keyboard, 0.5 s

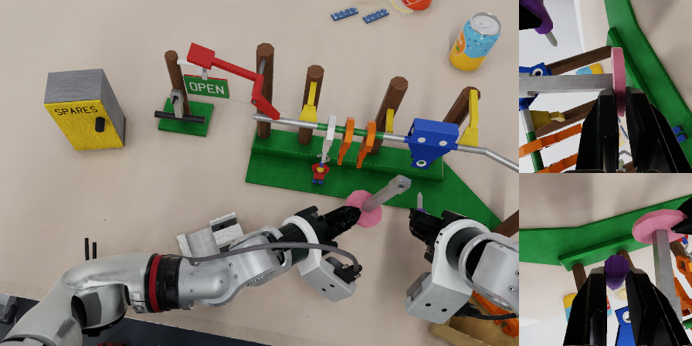R 205 539 206, -13 80 58, -93 -30 22, 14. L 128 576 235, 80 34 49, -38 93 -3, 7. Camera 662, 0 89 46, 100 0 0

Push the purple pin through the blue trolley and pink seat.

R> d17 r31 w1 k1 e1 j16 x14 L> d20 f12 w5 k1 q1 j3 x7
